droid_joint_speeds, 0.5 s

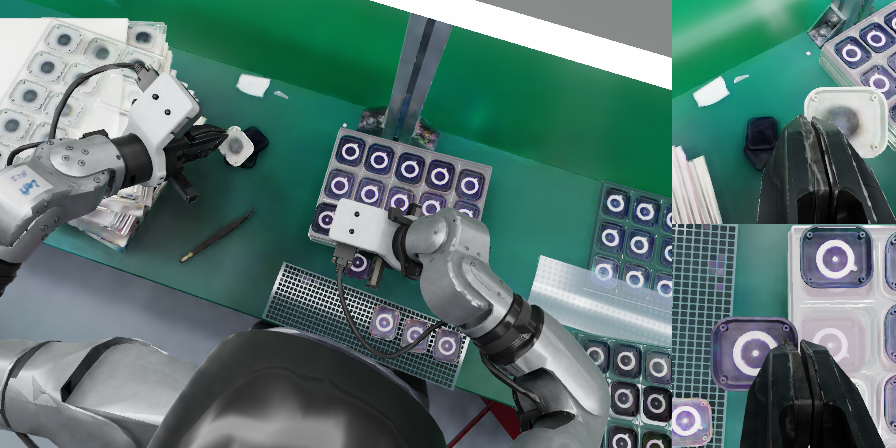R joints -57 -24 54 -15 3 64 58, 221 37 71, -8 47 -88, 99 16 0, 2. L joints 34 76 46 -33 -73 45 -15, 249 237 172, 70 -35 -62, -43 -90 2, 1. Camera 102 20 720, 20 9 -98, 43 -90 0

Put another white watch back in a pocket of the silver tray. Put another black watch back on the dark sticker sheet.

[0.06, -0.04, 0.01, -0.08, 0.00, 0.02, -0.01, 1.00, -0.14, 0.02, -0.39, -0.07, 0.10, -0.23, 0.07, 1.00]
